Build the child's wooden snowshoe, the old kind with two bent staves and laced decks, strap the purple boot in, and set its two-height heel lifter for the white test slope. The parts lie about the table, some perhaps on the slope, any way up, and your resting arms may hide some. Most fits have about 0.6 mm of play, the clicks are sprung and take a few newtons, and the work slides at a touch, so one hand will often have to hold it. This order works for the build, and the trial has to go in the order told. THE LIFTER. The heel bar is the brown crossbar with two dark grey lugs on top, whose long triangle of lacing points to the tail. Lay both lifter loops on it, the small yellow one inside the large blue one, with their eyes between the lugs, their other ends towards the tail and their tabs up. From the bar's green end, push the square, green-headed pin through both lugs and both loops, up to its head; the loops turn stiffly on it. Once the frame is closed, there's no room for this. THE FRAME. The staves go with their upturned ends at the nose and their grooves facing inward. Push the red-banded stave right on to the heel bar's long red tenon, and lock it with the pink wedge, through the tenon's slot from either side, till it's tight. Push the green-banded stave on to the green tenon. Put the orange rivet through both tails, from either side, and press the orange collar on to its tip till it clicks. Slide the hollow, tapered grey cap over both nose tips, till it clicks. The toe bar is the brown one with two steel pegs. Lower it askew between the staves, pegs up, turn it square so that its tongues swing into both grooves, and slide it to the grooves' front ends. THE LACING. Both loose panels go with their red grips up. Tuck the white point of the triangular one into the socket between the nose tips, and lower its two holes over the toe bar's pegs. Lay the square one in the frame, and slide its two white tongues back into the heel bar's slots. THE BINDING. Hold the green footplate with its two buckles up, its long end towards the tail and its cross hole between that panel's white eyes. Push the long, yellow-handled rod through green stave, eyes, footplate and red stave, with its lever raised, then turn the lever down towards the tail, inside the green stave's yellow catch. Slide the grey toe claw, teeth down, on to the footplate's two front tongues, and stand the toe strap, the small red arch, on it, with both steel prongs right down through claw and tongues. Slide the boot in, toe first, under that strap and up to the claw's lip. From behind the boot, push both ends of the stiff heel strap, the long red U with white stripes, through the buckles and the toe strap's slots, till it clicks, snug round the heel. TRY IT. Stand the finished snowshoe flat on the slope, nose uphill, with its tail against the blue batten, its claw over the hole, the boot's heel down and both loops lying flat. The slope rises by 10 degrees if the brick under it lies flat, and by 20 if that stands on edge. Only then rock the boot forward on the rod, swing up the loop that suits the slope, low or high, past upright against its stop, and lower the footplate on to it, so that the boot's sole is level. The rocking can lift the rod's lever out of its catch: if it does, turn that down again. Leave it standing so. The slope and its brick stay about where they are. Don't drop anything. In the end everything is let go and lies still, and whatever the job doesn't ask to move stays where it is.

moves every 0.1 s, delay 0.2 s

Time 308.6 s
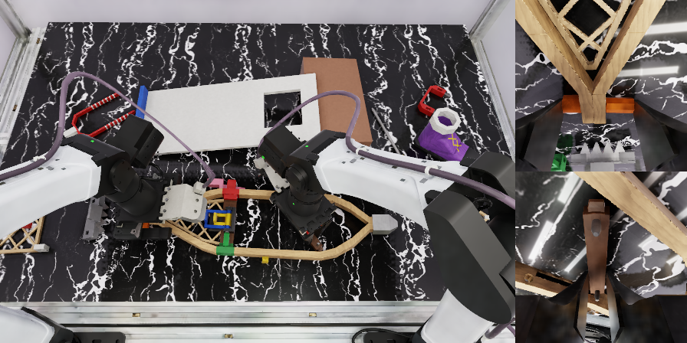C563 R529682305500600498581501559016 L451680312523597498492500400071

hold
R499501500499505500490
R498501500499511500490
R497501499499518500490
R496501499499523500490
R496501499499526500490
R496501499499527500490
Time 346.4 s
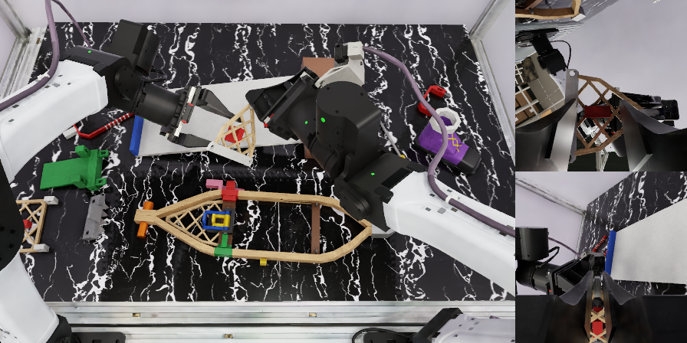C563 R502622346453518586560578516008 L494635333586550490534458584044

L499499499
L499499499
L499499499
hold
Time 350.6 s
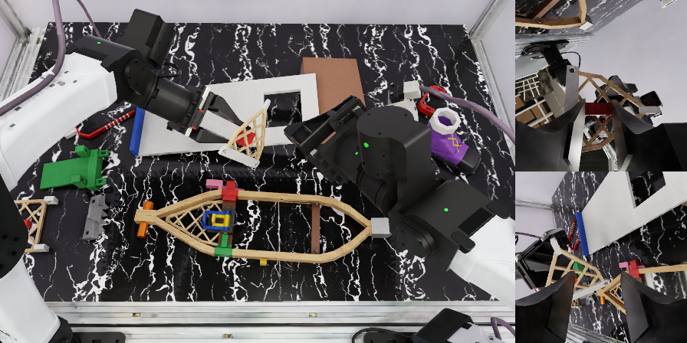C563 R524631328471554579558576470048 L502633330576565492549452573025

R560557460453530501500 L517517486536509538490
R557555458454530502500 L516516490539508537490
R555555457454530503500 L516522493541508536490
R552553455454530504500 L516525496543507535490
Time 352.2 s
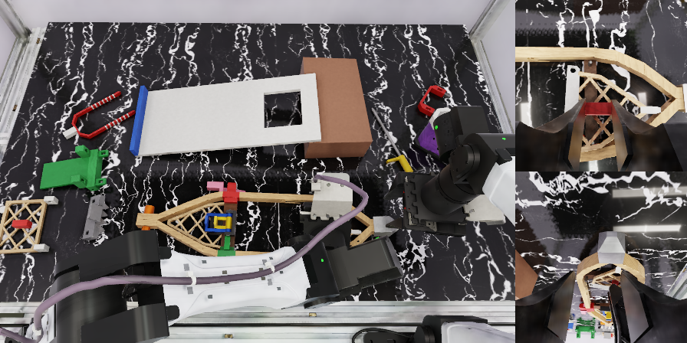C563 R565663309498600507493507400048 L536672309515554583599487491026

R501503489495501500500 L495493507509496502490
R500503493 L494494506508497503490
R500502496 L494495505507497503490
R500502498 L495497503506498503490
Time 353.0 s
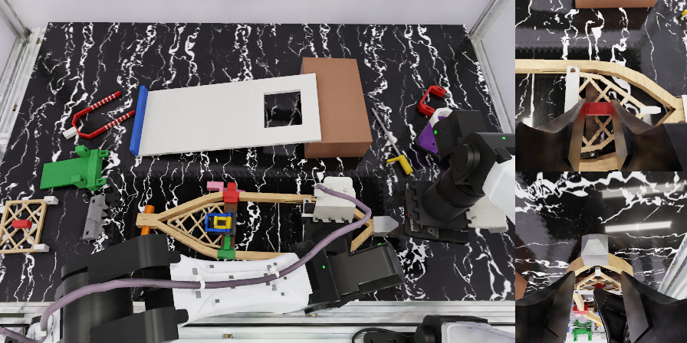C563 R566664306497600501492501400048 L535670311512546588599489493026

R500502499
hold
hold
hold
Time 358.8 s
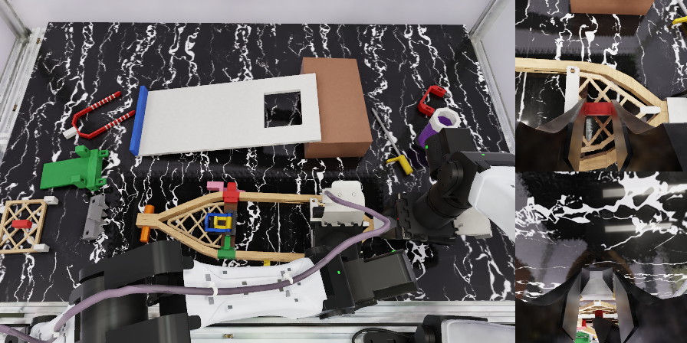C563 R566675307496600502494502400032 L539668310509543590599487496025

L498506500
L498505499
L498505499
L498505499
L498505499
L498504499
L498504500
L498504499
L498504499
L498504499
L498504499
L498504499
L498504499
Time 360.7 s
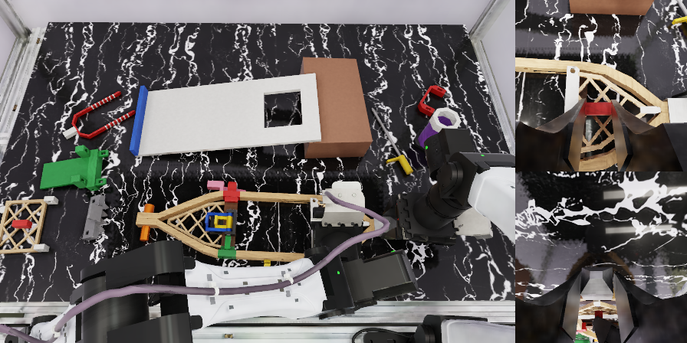C563 R567676307497600503494502400032 L539669310510542590599487496026

L498498500
L498497500
L498497500
L498496500
L498495500
L498495500
R500500500 L496497499499500503490
R500501499 L495500498498500505490
L495500498498500505490
L496499499498500505490
L496500499498500504490
L497500499499500503490
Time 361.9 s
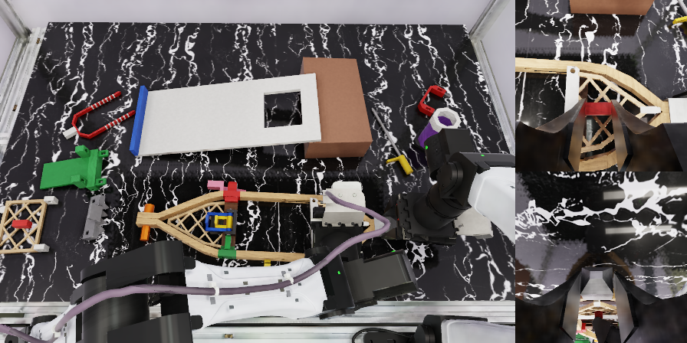C563 R567676307497600503494502400032 L539668310509542590599488496026

L497500499499500503490
L497500499499500503490
L497500499499500503490
L501496500
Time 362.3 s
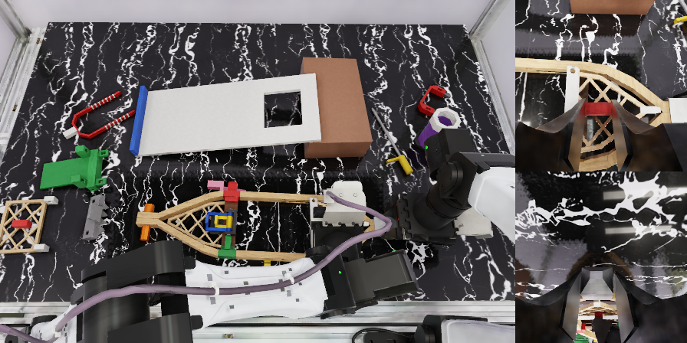C563 R567675307497600503495502400032 L537670310507544590600492495026

L507488500500500495490
L510485500501500493490
L510486500501500493490
L509486501501500492490
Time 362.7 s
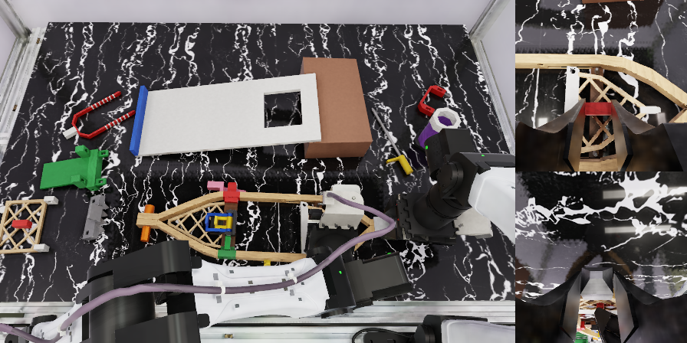C563 R567675306497600503495503400032 L535672309505546589600498495026

L509486501501500493490
L508487501501500493490
L508487501501500493490
L507488501501500494490
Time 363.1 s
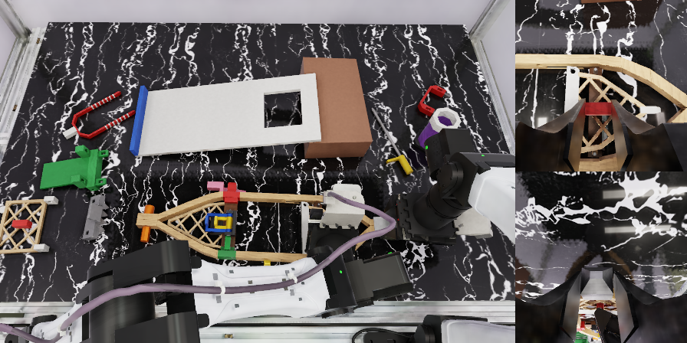C563 R567675307497600503495503400032 L536672309505546589600498495026

L504489501502499496490
L502493501
L500498500
L498501500
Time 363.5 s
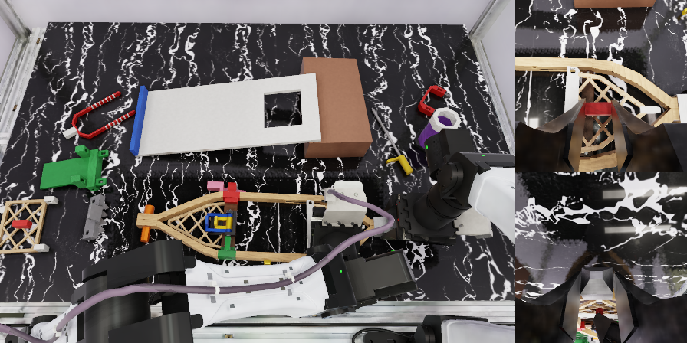C563 R567675306497600503495503400032 L538669310508545589600492495026

L497502500
L496502500
L496502501
L496502501
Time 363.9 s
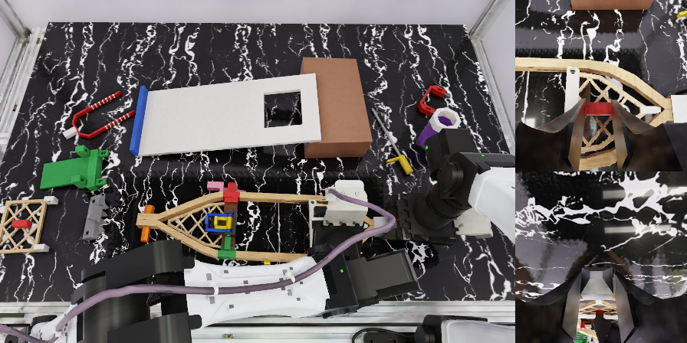C563 R567675306497600503495503400032 L538669309509545589599491495025

L496502501
L497503501
L497503500
L498503500
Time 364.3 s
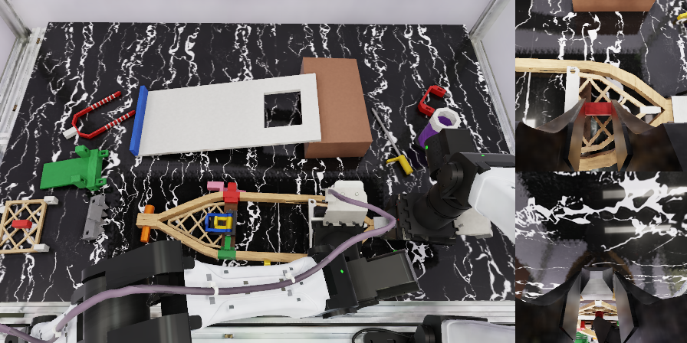C563 R567675306497600503495503400032 L538668310508544589600491496025

L499503500
L499503500
L499503500
L501505500
L503508499501501500490
L505509499
L507510499502501500490
L508511499
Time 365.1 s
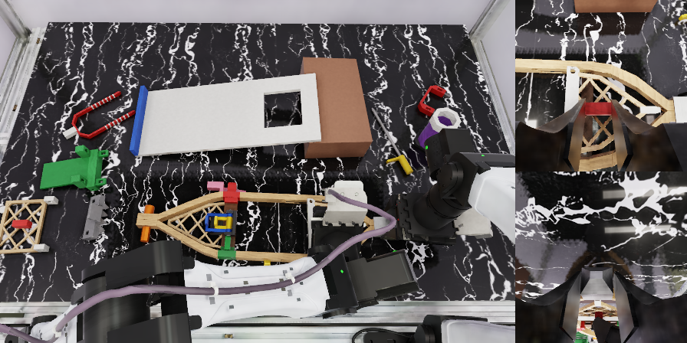C563 R567675306497600503495503400032 L538668310508543590600491496025

L509511500
L510508500
L511504501
L508503500
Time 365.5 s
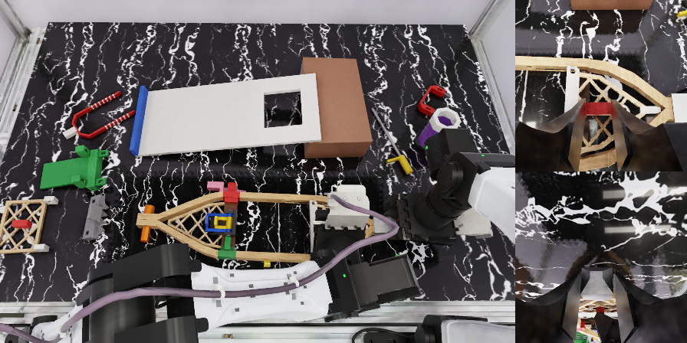C563 R567675306497600503495503400032 L540670309508543590600491495025

L505505500
L503506500
L502506500
L502506500
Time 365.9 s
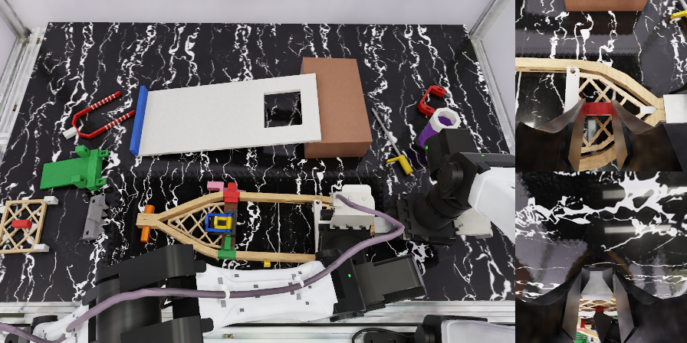C563 R567675306497600503495503400032 L541669309508542590599491495025

L502506500
L502505500
L502504500
L501503500
L501503500
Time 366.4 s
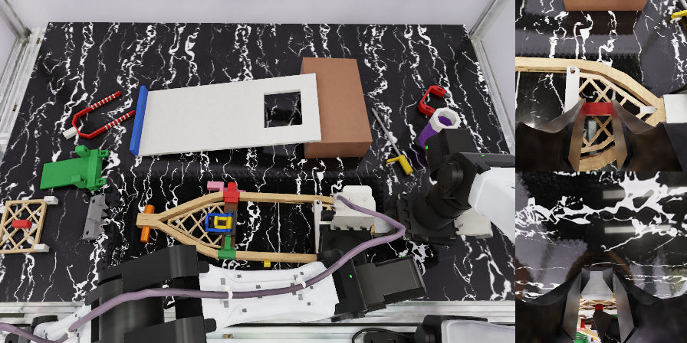C563 R567675306497600503495503400032 L541670309508542591600491495025

L501503500
L501503500
L501503500
L501502500
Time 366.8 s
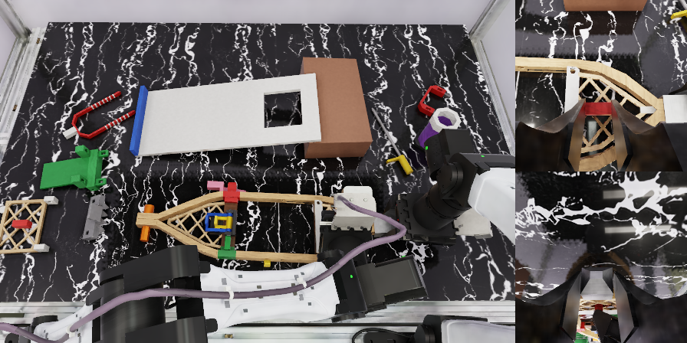C563 R567676306497600503495503400032 L541670309508541591600492495025

L500502500
L501502499
L501502499
L500502500
L500502500
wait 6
R498499500 L503501498498501498490
R497499499500500502490 L505500498498502497490
R496498499 L507499496498501495490
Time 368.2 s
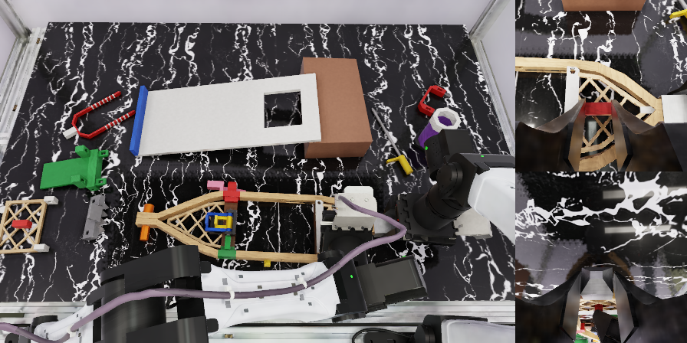C563 R567676306497600503495502400032 L542670309509541591599491495025

R495498500500499503490 L508499494498499494490
R495498500 L509499496498502493490
R495498500 L509498497498504493490
R495498500 L508499496498502493490
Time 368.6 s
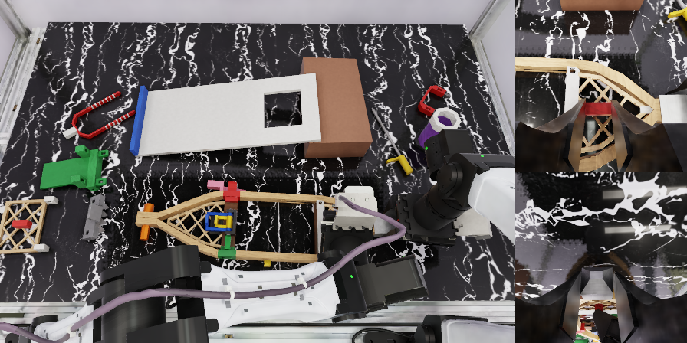C563 R567676306497600502495502400032 L542670309509542590599490495025

R495498500 L507498495498499492490
R495498500 L507498496497501492490
R495498500 L507498498497504491490
R496498500 L505499497498502492490
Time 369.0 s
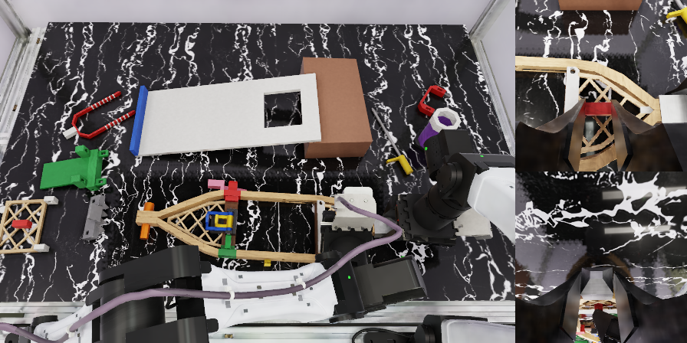C563 R567676306497600502495502400032 L543670309510541591599489494026

R497498500 L504500496497500493490
R498498500501500501490 L502501497497500493490
R499498500 L500503499497500493490
R499499500 L497504500497500493490
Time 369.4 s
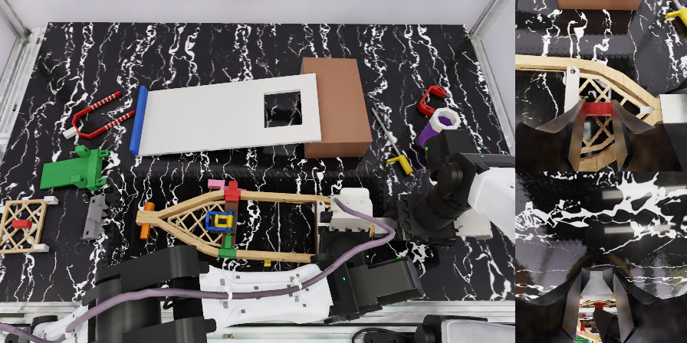C563 R567676306497600502494502400032 L542671309511540591599487493026

R501499500500500500490 L495505500497500493490
L494506499497500494490
L495505498497500496490
R501499500 L495505498497500497490
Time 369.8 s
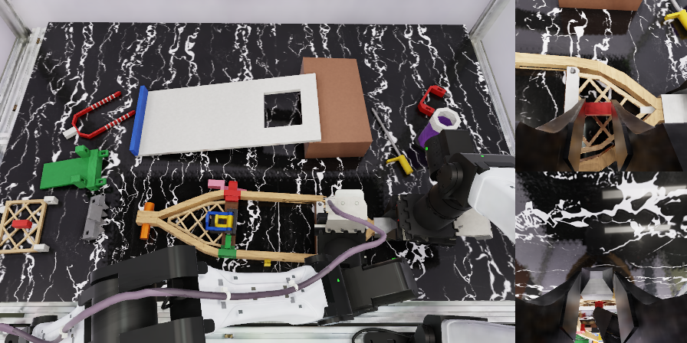C563 R567676306497600502494502400032 L542672309513539591598482493026

R501499500501499499490 L494506498496499496490
L494506498496500496490
L494506498496500497490
L495505498496501498490
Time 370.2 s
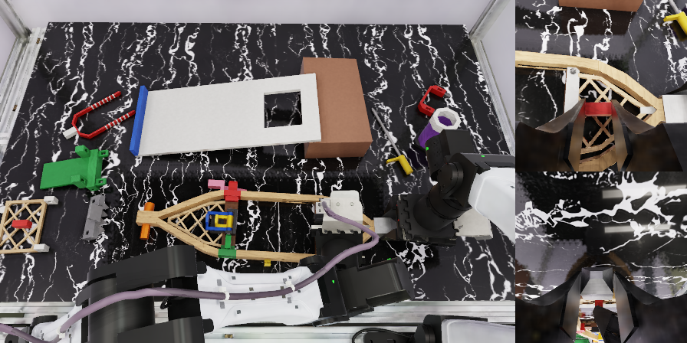C563 R567676306496600502494502400032 L542672309514538591598480494026

R502500500 L495506498496501499490
L495506498496501499490
R502501500 L495506498496501499490
R502501500 L495505498496501500490
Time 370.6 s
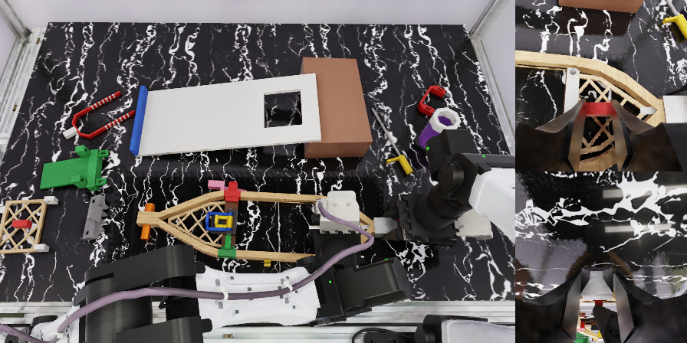C563 R567676306496600502495502400032 L541672309515538591597478494025

R502501500 L495505498496501500490
R502501500 L495506498496501500490
R502501500 L495505498496501500490
R502501500 L496505498496501500490
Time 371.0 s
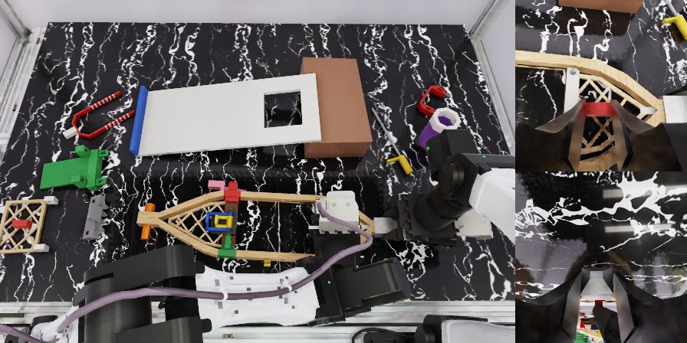C563 R567675306496600503495502400032 L541672309515538591597477494025

R502501500 L496506498496501501490
L495506498496501501490
R501501500500500499514 L495506498496501501514
R501501500500500499514 L496506498496501501514
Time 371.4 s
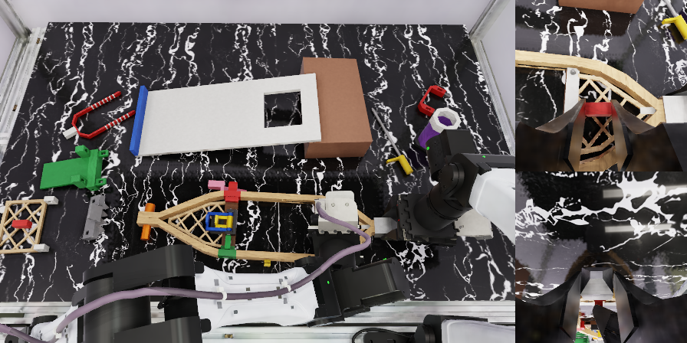C563 R567675306496600503495502400032 L541672309515538591597477494025

R501501501500500499512 L495505498496500501512
R501498506 L495499501
R501498507 L495498501
R501498507 L495498501
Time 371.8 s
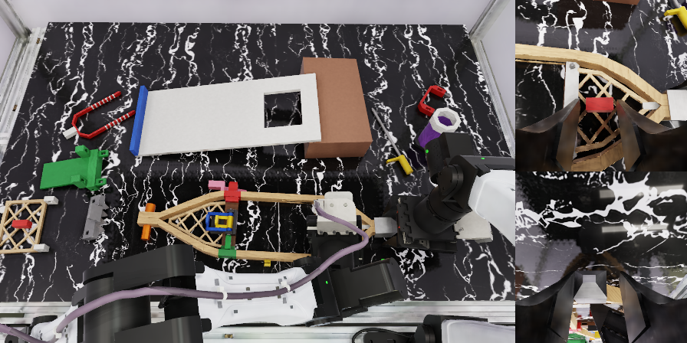C563 R567676305496600501495500400045 L541674309516541590597476493038

R501498507 L495498501
R501498506 L496498501
R501498507 L495498501
R502488506 L494494491
R501477506 L492489482
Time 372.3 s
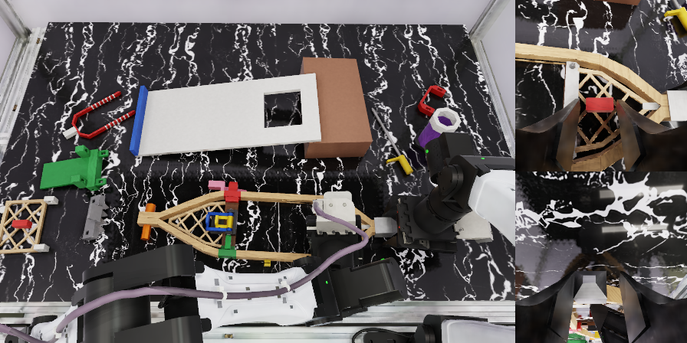C563 R567676305497600501495500400045 L541674309516541590597476493038

R499465505502498500500 L487483471499499503500
R497456502502495500500 L482478463499499505500
R487464496501481500500 L465471470496497509500
R477475490499469499500 L449464483494495513500
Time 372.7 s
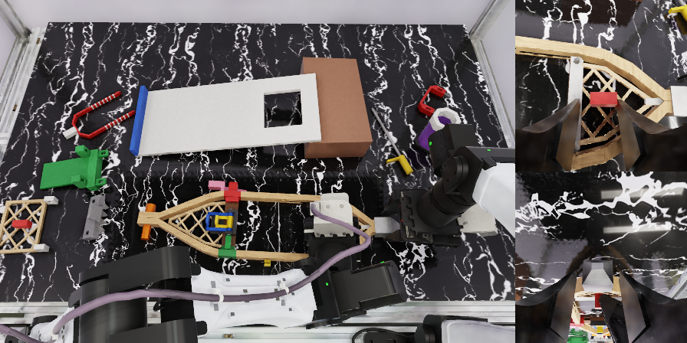C563 R567669307497600503496503400045 L539674304515544588597477495038

R469486487498458499500 L432457499491491516500
R468490487498454499500 L422455506490490519500
R469492491499452499500 L414461510488489521500
R470492493501451499500 L409469509487489523500
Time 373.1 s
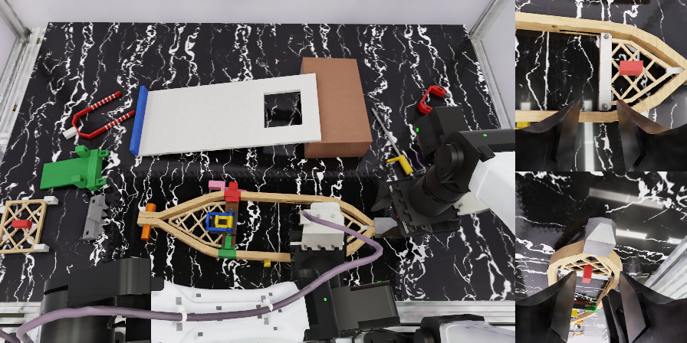C563 R558663305497600502530502405045 L526666298507556583599489499038

R470492494501451500500 L406479506484490523500
R470491495501451500500 L407484504483491522500
R470491495501451500500 L408487504481493518500
R469492495501450500500 L411488504481495515500
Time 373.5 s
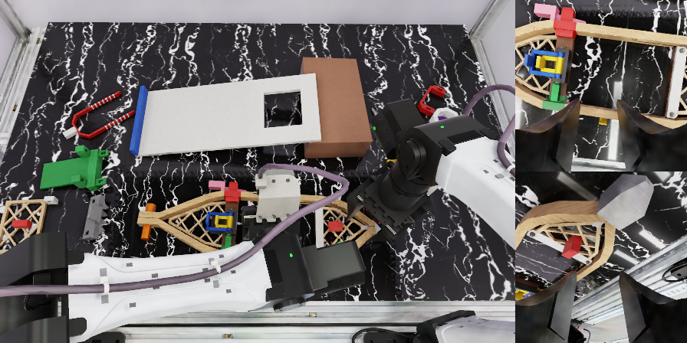C563 R547662303497600500571502430045 L501661301485569571599509511038

R470494495502450500500 L414488503481498511500
R470496495502450500500 L417488503481500508500
R470498496502450500500 L420489503482503505500
R469499497501450500500 L421490504483504503500
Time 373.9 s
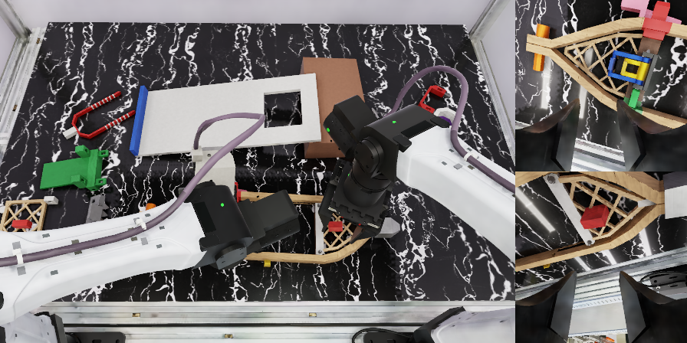C563 R537661300498600499596502472045 L474661303473581552596521517038

R469502498501450500500 L423492505485506500500
R469503499502450501500 L424492506486508499500
R469505498502450501500 L426493507489510497500
R467506500502450502500 L427494509492512495500
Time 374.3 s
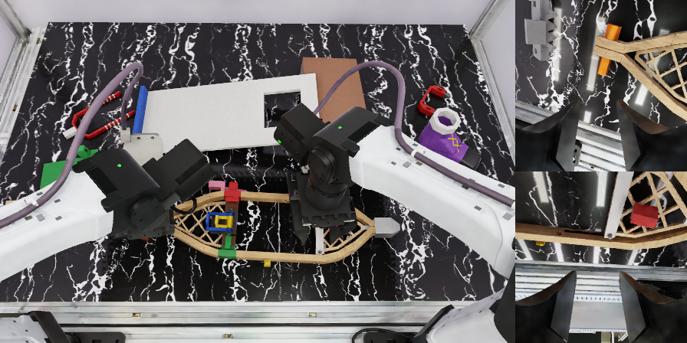C563 R527662298500600497598501521045 L448660303472590534596523518038

R464507502502450503500 L428498510495513494500
R464508502502450503500 L428501511497514494500
R463508502502450503500 L430508513499515494500
R463507502502449504500 L431514514501516494500
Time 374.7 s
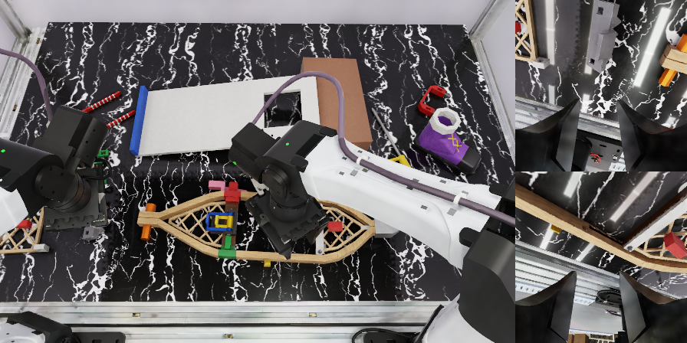C563 R518666295502600496576501565045 L423660304481595525597515518038

R462507503502450504500 L434518516503515494500
R463507503502451504500 L436520517504515495500
R468506503502457504500 L448517518504514496500
R472505503501463504500 L457512517505513498500
